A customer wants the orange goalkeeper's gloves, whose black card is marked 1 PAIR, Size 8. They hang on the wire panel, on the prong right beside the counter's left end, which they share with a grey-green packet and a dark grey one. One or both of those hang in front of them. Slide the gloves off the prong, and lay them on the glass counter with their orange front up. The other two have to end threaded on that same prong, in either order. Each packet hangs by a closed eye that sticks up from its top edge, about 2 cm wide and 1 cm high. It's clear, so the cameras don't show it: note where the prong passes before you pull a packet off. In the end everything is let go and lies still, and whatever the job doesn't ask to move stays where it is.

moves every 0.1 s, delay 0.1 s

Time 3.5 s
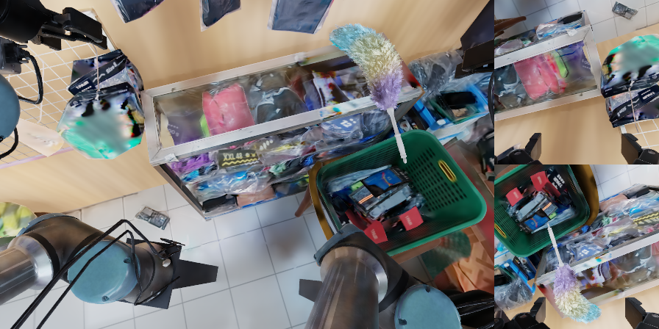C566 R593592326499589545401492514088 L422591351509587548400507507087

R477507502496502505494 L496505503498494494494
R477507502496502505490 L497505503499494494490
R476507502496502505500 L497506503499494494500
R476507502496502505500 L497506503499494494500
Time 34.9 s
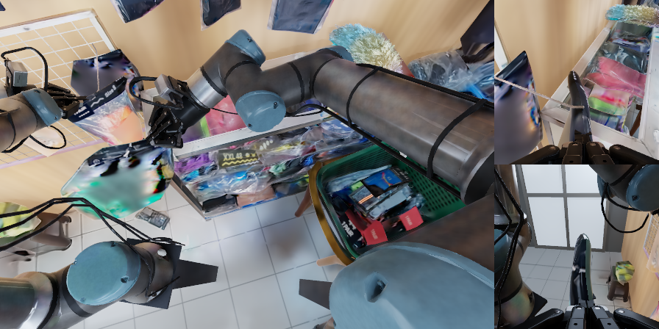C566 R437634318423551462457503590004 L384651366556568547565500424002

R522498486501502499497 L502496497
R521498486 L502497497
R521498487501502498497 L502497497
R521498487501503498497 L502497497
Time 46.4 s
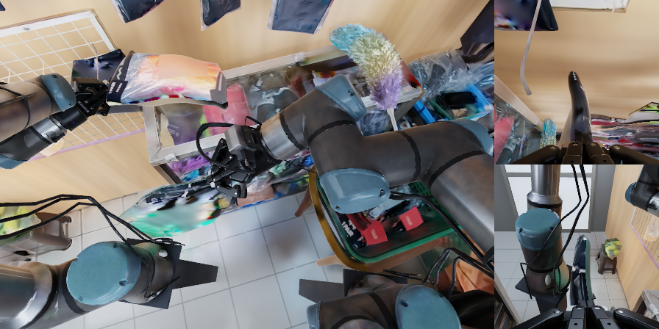C566 R473632294424561479473500596003 L411638372570505571502400506002

L511522500495497502497
L511522500495497501497
L510523500495497501497
L510524500495496501497
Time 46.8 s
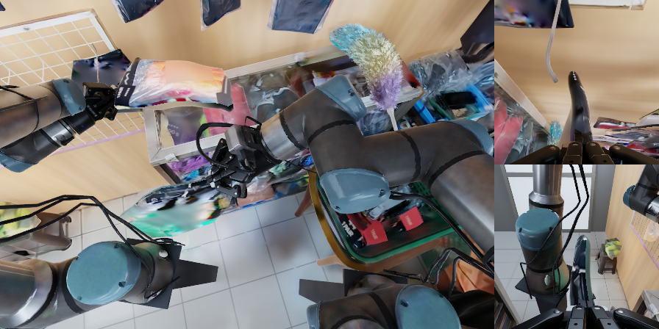C566 R473632294424561479473500596003 L414643372568509573503401510002

L510524500495496501497
L510524500495496501497
L510524500495496501497
L510524500495496501497
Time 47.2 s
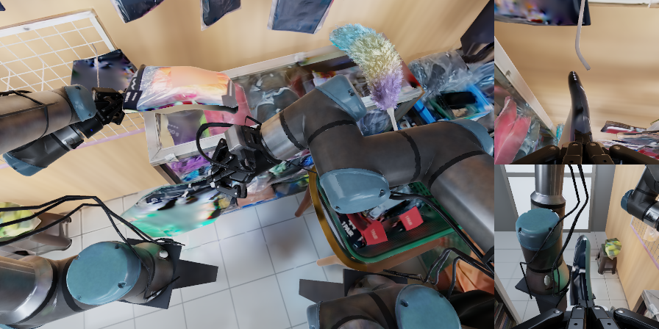C566 R473632294424561479473500596003 L416649371565513575504401514002

L509523500495497501497
L509523500495496501497
L509523500495496501497
L509524500495496501497
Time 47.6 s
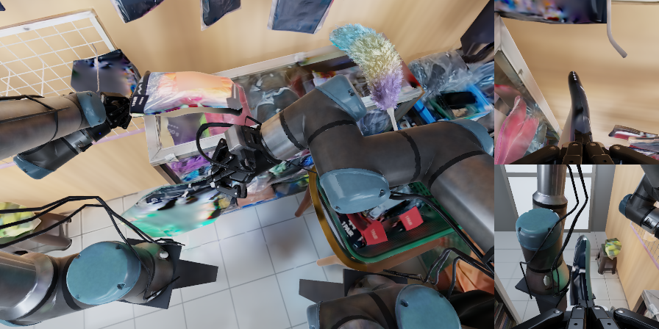C566 R473632294424561479473500596003 L418654371563517576504402518002

L509524500495496500497
L510524500495496500497
L510524500495496500497
L510524500495496500497
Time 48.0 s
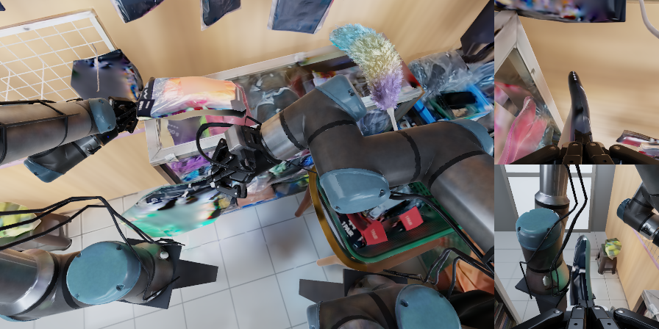C566 R473632294424561479473500596003 L420660371560520578504403522002

L509523500495496500497
L508522499495496500497
L507520499496496500497
L507519499496496500497
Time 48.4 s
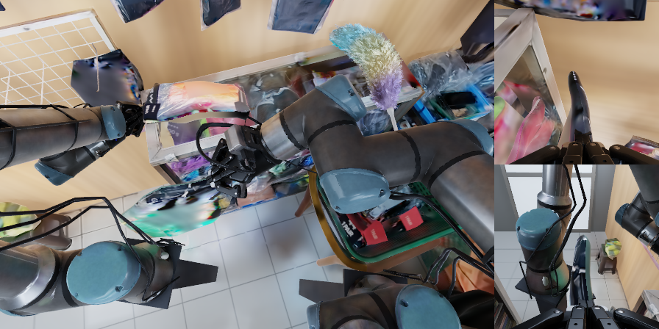C566 R473632294424561479473500596003 L422665371557523579503403526002

L506517499496496500497
L506516499497496500497
L505514499497497500497
L505513499497497500497
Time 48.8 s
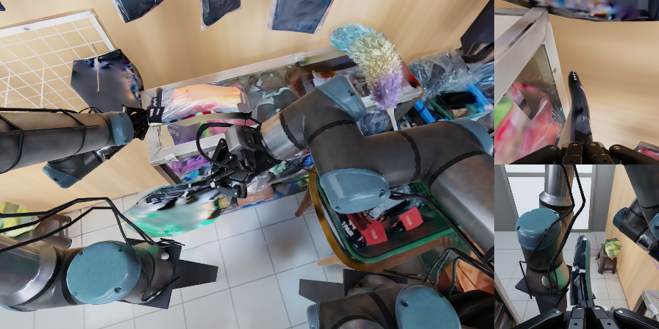C566 R473632294424561479473500596003 L423669371555526580503404529002

L504511499497498500497
L504510499498498499497
L504509499498498499497
L503509499
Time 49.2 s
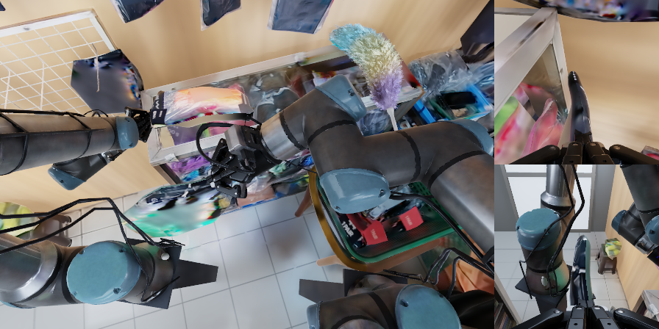C566 R473632294424561479473500596003 L424672371553527580502405531002

L503508499
L503507500498498500497
L503506500
L503506500
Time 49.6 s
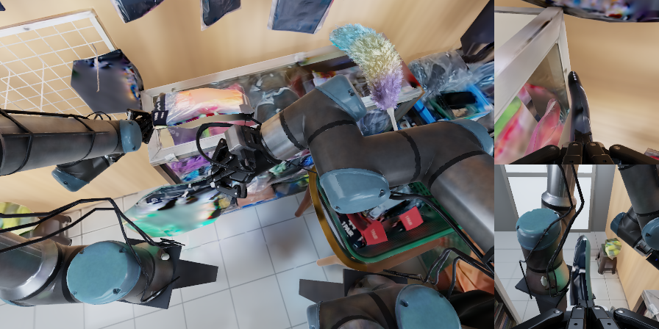C566 R473632294424561479473500596003 L425673370552528581501405532002

L502505500
L502504500
L502504500
L502505500499499500497
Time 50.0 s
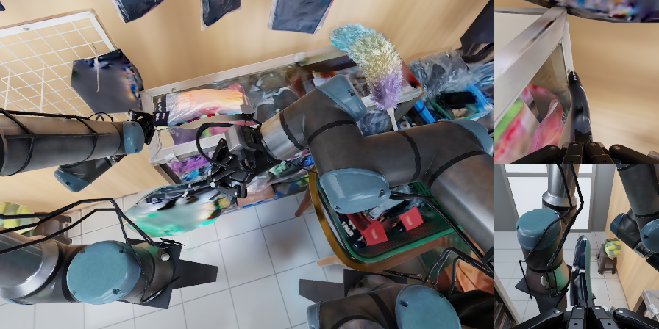C566 R473632294424561479473500596003 L425674370551529581501406533002

L502505500
L502505500
L502505500
L502504499499499499497
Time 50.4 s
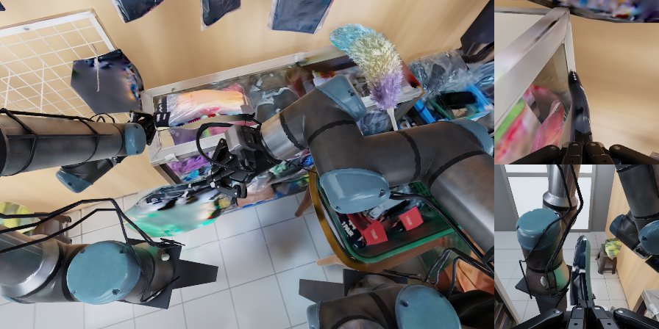C566 R473632294424561479473500596003 L426676370550530581501406534002

L502504499
L502504499
L502503500
L502502500
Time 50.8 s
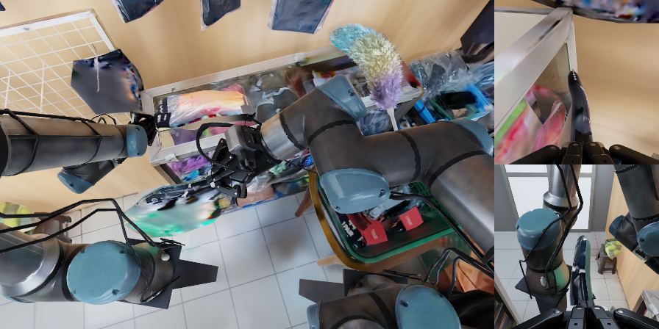C566 R473632294424561479473500596003 L426676370550530582500406534002

L501502500
hold
hold
hold
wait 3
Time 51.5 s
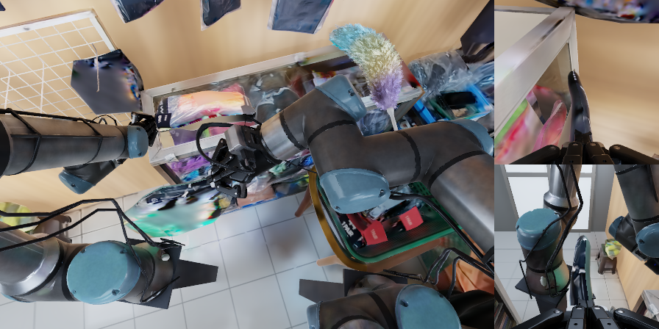C566 R473632294424561479473500596003 L426677370550530582500406534002

L501499500499500500526
L501499500500500500526
L500499500500500500526
L500499501500500500526
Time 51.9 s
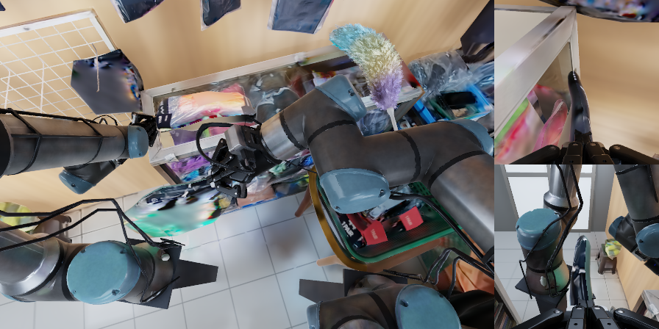C566 R473632294424561479473500596003 L426677370550530581500406535011

L499499501500500501517
hold
hold
hold
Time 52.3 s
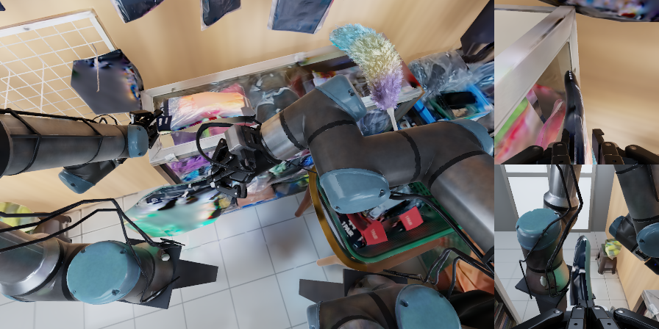C566 R473632294424561479473500596003 L426677370550530581500406535028

hold
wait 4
L498499495
L495497490
L492495485
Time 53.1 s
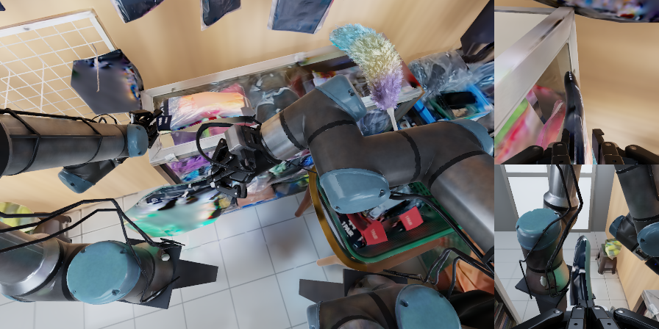C566 R473632294424561479473500596003 L426677370549530581501406535028

L490494481
L489493480
L489493479
L490494480
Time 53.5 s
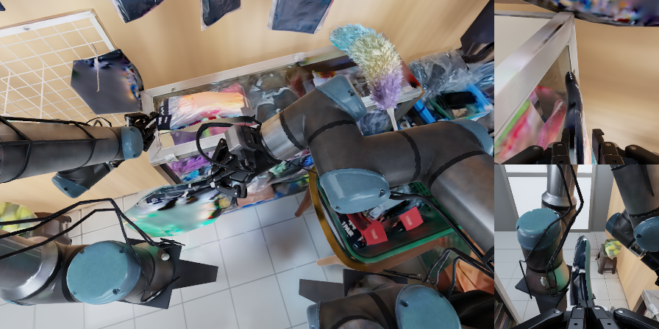C566 R473632294424561479473500596003 L424675366549530581500406535028

L489494480
L489494480
L489493480
L489493479
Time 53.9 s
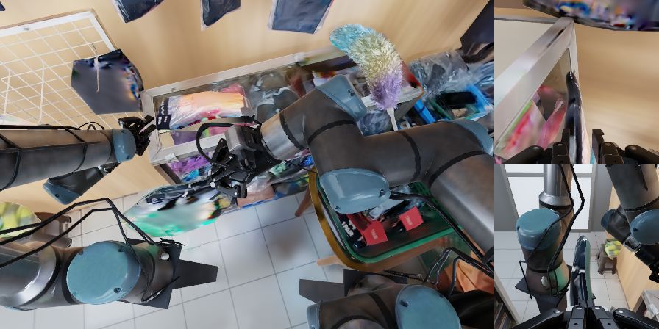C566 R473632294424561479473500596003 L420673361549530581500406535028

L489493479
L489493478
L488493478
R495500503 L489490481
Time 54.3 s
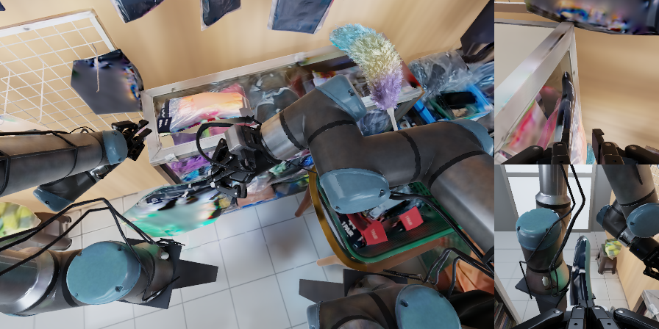C566 R473632294424561479473500596003 L418672357549530581501406535028

R490501506 L489486484
R485501510499499500497 L490483487
R482501512 L490481489
R480502513498498501497 L491480490
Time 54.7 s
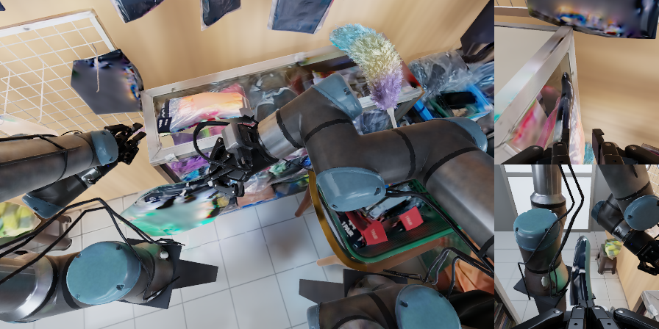C566 R471632295424561479473500596003 L415669353550531581500406535028

R479502514 L491479490
R479502514 L491479490
R479502514499498502497 L491479490
R478502513 L491479490
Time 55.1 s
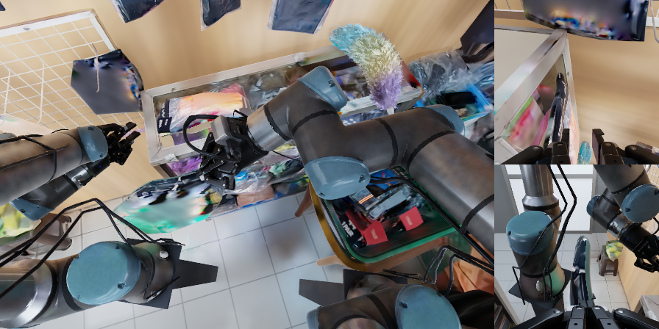C566 R466632298424560477472501596003 L413664350550531581500406535028

R478502513499498502497 L490479491
R478502513499498502497 L490479491
R478502512498498502497 L490479491
R478502512498498502497 L491479491
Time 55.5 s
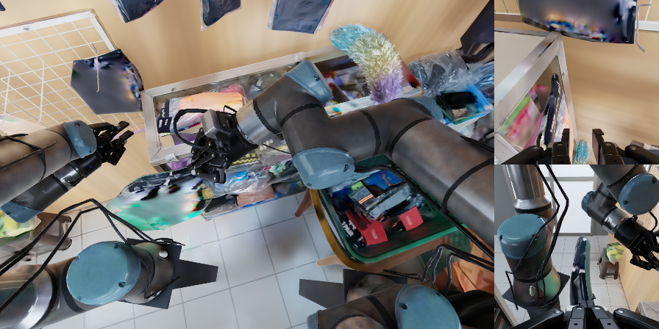C566 R461633301423559475470501595003 L410659348550531581500406535028

R478502512498497502497 L491479490
R477502512498497502497 L491479490
R477503512499497502497 L491479490
R478503512499498502497 L491479491
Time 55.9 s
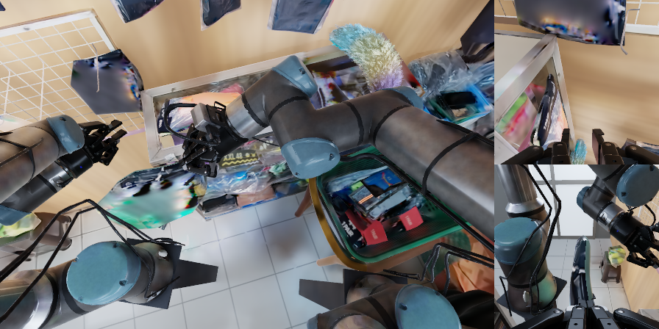C566 R456634304423557472468502595003 L408654346550531581500406535028

R478503513499498502497 L491478491
R478502513499498502497 L490478491
R478502513499498502497 L490478491
R478502513499498502497 L490479490
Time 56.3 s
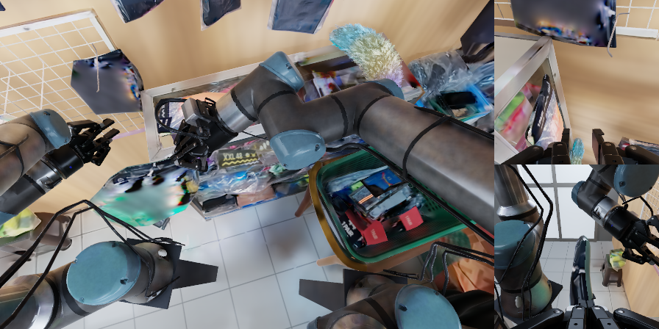C566 R451634307422556471466503594003 L405649344550531581500406535028

R478502513499498502497 L491479490
R478502513499498502497 L491479490
R478502513499498502497 L491479491
R478503513 L491479491
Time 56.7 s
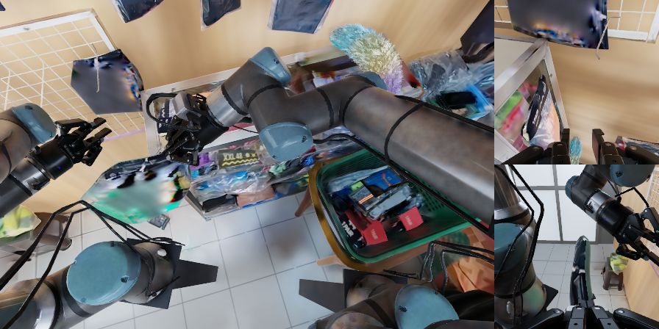C566 R446635310422555469465503594003 L403644342550531581500406535028

R478503513499498501497 L491479491
R478503513 L490478491
R478503514499498501497 L490478490
R479503514 L490478490
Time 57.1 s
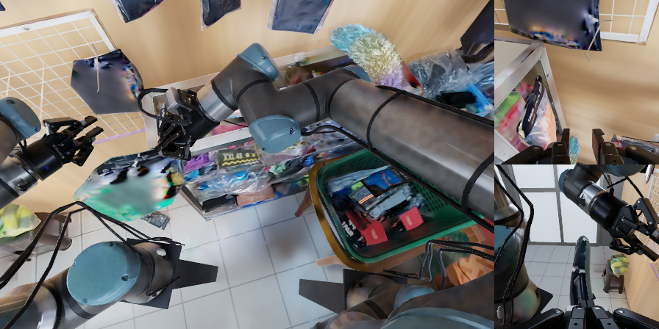C566 R441635313422554467463503593003 L401639340550531581500406535028

R479503514 L491478490
R479503514499499501497 L491479491
R479503514 L491479491
R478503513498499501497 L491479491
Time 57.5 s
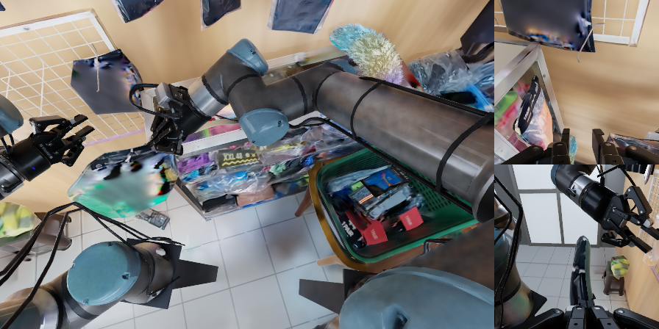C566 R436636316422553466462504593003 L399634337550531581500406535028

R478503513 L490479491
R478503513498498502497 L490479491
R478503513 L490479491
R478504513 L490479491
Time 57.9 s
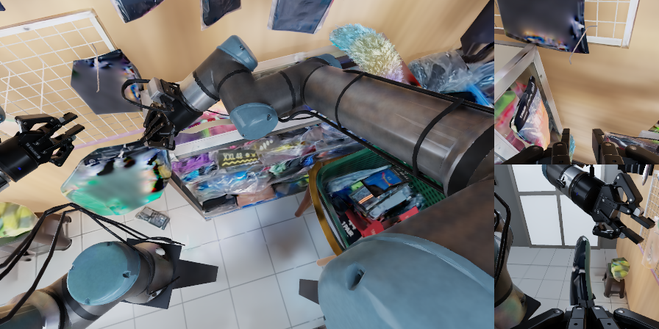C566 R431637320422552465461504592003 L396629335549531581501406535028

R479504513499498502497 L491479490
R479504513 L491479490
R479504513 L491479491
R479504513499498502497 L491479491
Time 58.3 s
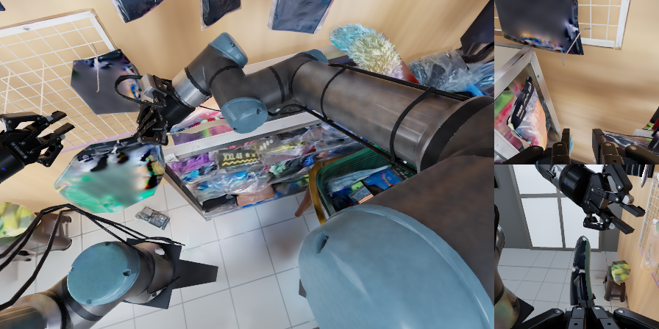C566 R426638323422550463460505592003 L394624333549531581501406535028

R479504514498498502497 L490479491
R479504514498497502497 L490479491
R479504514498497502497 L490479491
R479504514499497502497 L490479491
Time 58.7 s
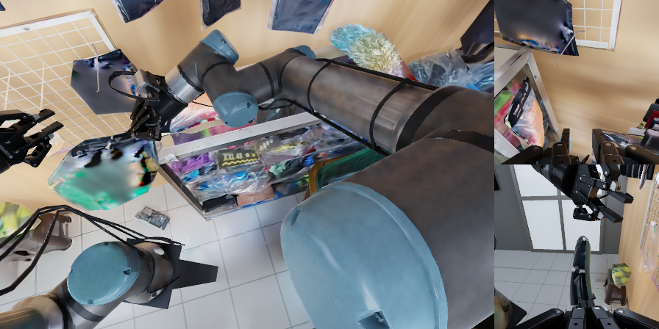C566 R421639326422549462459505591003 L391619331549531581501406535028

R479505514499497502497 L490479491
R479505514499497502497 L490479491
R479505513499497502497 L491479491
R480505514499497502497 L493484493
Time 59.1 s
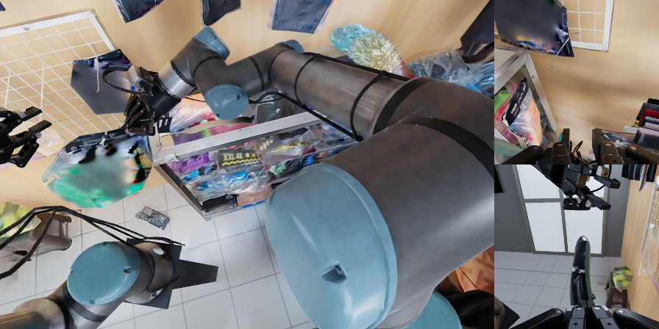C566 R416640330422547459456505590003 L389614329550531581501406535028

R481506515 L495489495
R482507516 L497494497
R482507516500498500497 L499497499
R482507517
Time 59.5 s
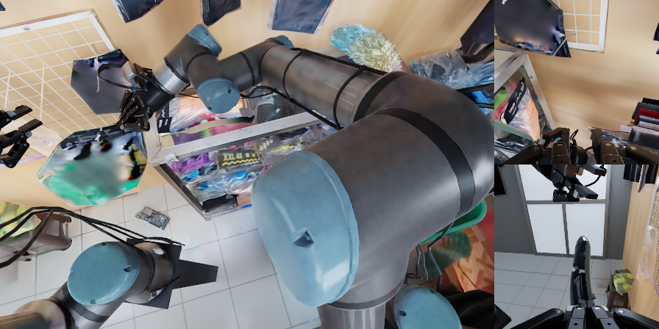C566 R412641333422546457454505589003 L388611327550531581501406535028

R482507517
R483508517501498500497
R483508517
R484509518501498499497
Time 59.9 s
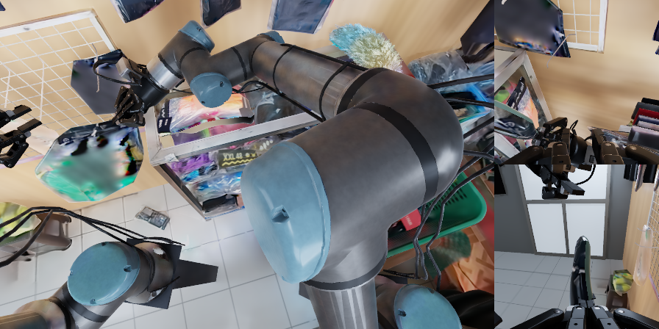C566 R407642338423546456453505588003 L388611327550530581501406535028

R485509518502499498497
R486510519502500497497
R487510519503500497497
R487510520503501496497
